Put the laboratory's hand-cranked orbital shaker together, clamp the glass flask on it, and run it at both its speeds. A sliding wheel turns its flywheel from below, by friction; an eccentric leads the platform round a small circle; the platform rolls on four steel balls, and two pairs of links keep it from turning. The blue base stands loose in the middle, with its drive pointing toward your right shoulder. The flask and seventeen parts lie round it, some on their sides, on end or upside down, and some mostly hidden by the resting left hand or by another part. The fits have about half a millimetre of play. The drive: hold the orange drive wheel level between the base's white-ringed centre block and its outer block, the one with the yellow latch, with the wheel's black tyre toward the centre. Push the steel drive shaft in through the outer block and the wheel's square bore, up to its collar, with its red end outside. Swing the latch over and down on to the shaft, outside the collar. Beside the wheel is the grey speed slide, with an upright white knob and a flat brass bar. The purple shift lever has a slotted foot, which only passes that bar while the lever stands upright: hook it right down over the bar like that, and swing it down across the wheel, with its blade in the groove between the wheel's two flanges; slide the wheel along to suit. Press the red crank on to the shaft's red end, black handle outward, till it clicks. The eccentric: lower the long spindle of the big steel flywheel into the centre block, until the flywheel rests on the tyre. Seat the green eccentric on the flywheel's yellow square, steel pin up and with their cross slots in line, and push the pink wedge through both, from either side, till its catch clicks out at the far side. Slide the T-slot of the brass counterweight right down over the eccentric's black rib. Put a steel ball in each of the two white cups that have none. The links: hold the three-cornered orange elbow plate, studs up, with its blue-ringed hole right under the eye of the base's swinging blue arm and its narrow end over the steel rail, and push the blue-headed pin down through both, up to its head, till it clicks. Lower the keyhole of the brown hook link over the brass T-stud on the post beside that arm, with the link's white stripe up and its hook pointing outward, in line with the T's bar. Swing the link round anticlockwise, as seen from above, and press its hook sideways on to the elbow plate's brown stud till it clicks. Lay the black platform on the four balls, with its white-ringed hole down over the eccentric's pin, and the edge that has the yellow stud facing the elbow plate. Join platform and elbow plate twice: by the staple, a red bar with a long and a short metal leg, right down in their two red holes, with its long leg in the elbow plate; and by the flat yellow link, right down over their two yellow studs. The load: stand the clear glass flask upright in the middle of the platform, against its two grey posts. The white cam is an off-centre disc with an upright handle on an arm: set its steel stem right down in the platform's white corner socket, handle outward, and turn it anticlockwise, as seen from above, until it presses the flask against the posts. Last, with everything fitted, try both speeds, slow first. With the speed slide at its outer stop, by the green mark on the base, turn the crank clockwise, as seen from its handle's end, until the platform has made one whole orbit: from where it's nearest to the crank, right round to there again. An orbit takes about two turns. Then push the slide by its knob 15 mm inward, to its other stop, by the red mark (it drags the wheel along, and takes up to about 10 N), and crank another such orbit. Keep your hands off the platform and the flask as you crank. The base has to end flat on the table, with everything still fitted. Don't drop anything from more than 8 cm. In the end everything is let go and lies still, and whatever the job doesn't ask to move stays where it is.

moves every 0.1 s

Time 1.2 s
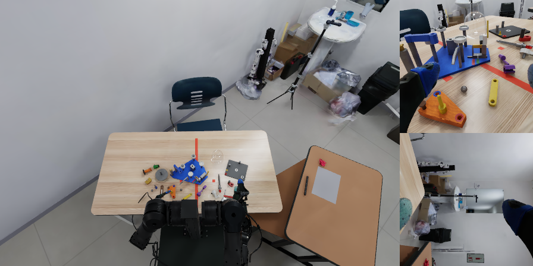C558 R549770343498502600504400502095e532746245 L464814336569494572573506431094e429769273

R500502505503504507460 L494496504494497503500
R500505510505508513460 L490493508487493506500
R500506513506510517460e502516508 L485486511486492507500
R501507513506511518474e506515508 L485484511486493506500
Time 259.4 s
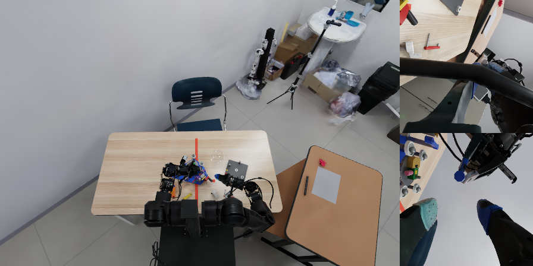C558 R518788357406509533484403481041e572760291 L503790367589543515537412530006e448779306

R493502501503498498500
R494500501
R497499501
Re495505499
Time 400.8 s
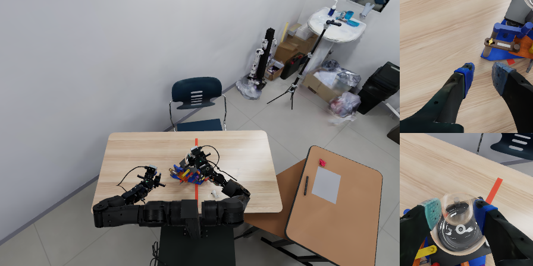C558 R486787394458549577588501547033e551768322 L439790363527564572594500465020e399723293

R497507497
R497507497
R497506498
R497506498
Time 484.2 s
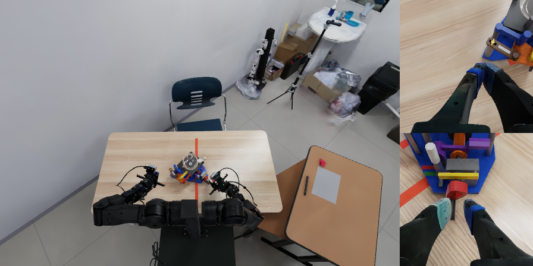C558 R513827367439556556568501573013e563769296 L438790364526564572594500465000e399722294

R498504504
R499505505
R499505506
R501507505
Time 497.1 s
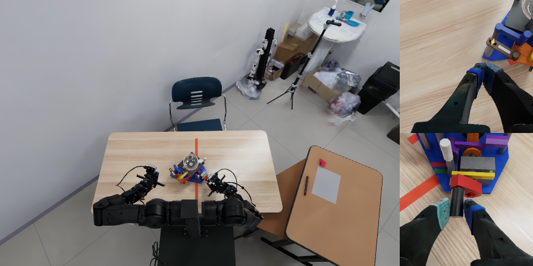C558 R510828364437558552565502576013e563769295 L438790364526564572594500465000e399722294

R515491519503504500500
R515491521504504500500
R512493521504504501500
R508495519503503502500
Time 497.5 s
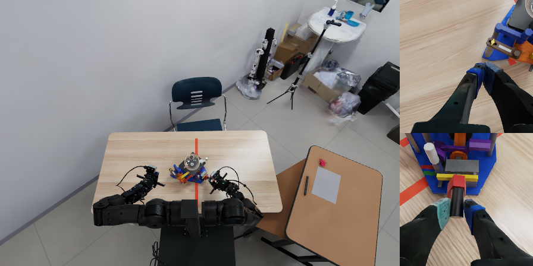C558 R513827368438557553566501575013e563769297 L438790364526564572594500465000e399722294

R504499513502502501500
R503500510
R502502510
R503502510
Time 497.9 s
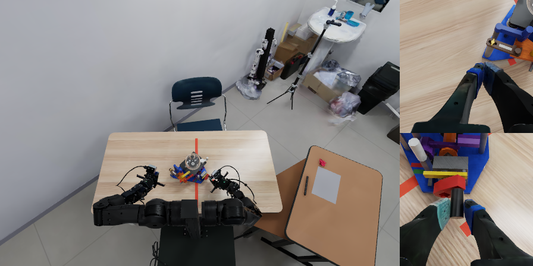C558 R515829370439557554567501574013e562769299 L438790364526564572594500465000e399722294

R502503510
R501504509
R501505508
R500504507
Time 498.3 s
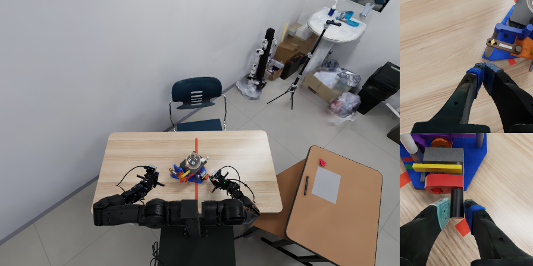C558 R515833371439557555567501574013e560770301 L438790364526564572594500465000e399722294

R500501507
R499499505
R499499503
R499501501
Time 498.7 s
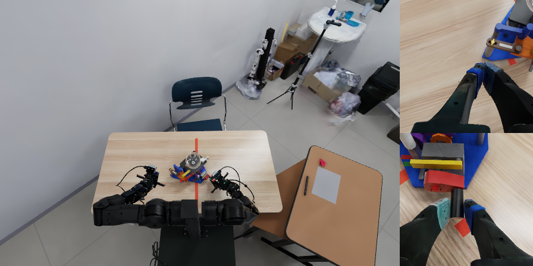C558 R515834371439557555567501574013e559771301 L438790364526564572594500465000e399722294

R498502499500501501500
R498501499
hold
hold
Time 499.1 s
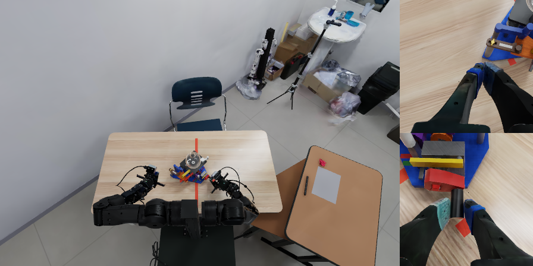C558 R515835371439557555567500574013e559771301 L438790364526564572594500465000e399722294

hold
R500499500500500500521
R500499500500499500521
R503501500500499499514
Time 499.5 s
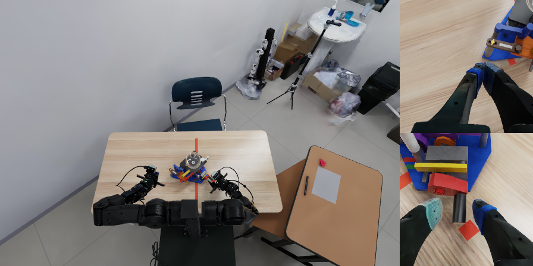C558 R514834371438556555567501574032e559771301 L438790364526564572594500465000e399722294

R505502501
R505501501
R504501500
R502501500
R502501500
R502501500
hold
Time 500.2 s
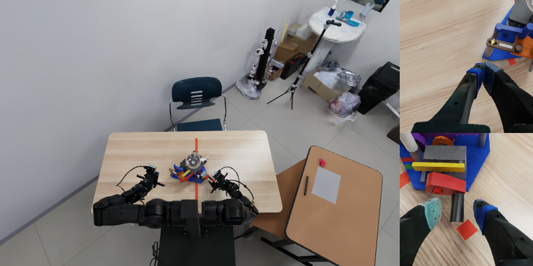C558 R514834371438556555567501574033e559771301 L438790364526564572594500465000e399722294

hold
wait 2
R510494490500501500500
R520488481499503500500
R517492483
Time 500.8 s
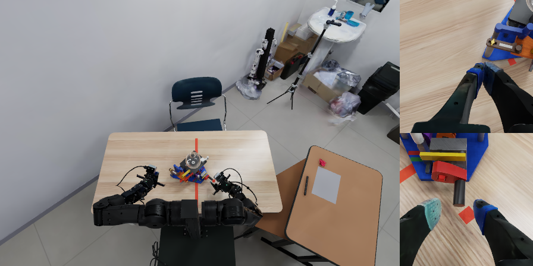C558 R519832367439557555567501574033e564768297 L438790364526564572594500465000e399722294

R513478488
R512462488501500500500
R518451487
R516451486502499499500
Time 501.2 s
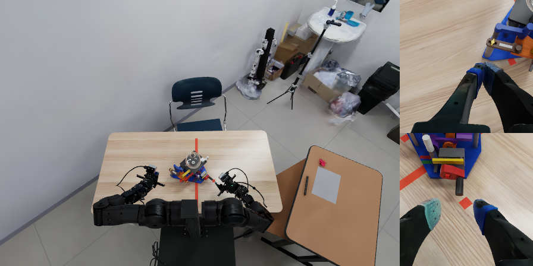C558 R525817362439556556568500573033e573760291 L438790364526564572594500465000e399722294

R508470492
R500490496
R498501497
R498501498
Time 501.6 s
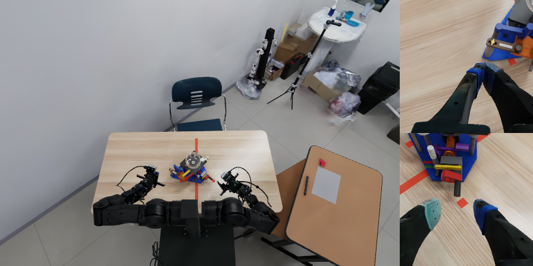C558 R527812362440556557567497574033e577754289 L438790364526564572594500465000e399722294

hold
hold
hold
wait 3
L500500500500500500534
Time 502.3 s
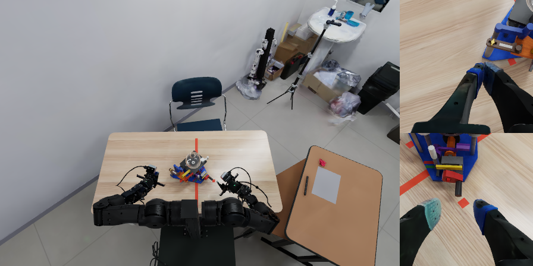C558 R527812361440556557568498574033e576754289 L438790364526564572594500465004e399722294

L500500500500500500534
L500500500500500500525
L500500500500500500506
hold
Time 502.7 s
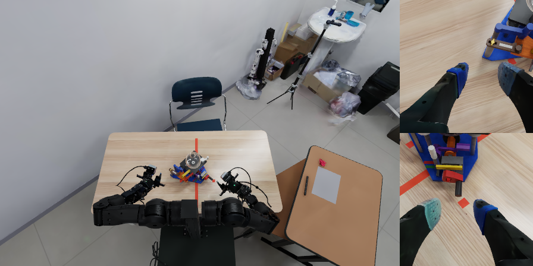C558 R527812361440556557568498574033e576754289 L438790364526564572594500465033e399722294

hold
hold
hold
hold
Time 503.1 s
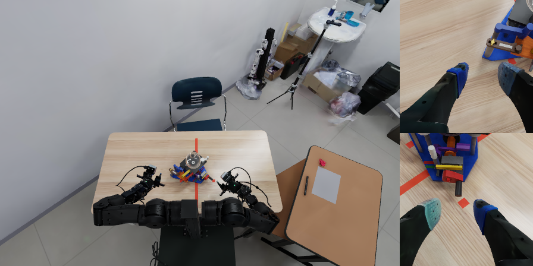C558 R527812361440556557568498574033e576754289 L438790364526564572594500465033e399722294

hold
hold
hold
hold
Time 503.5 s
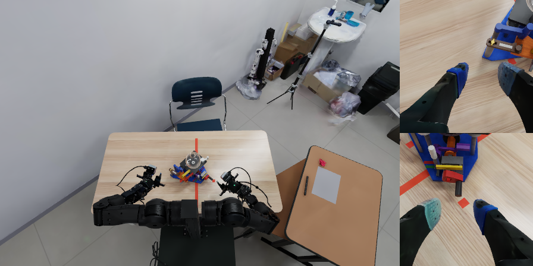C558 R527812361440556557568498574033e576754289 L438790364526564572594500465033e399722294

hold
hold
hold
hold
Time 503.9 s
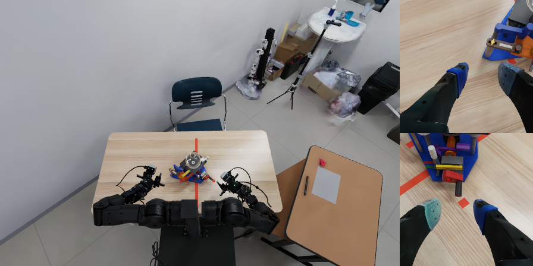C558 R527812361440556557568498574033e576754289 L438790364526564572594500465033e399722294

done
